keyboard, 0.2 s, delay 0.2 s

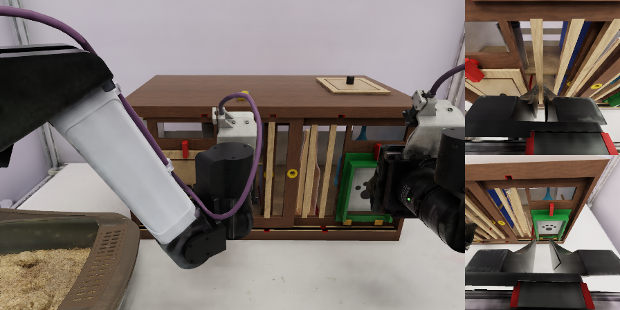R 245 248 452, 1 9 100, 100 0 -1, 31. L 0 278 536, 1 -1 100, 100 0 -1, 11. Camera 425, 0 40 92, 100 0 0

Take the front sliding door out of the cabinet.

R> x1 L> a1 f17 s3 k4 j1 x11
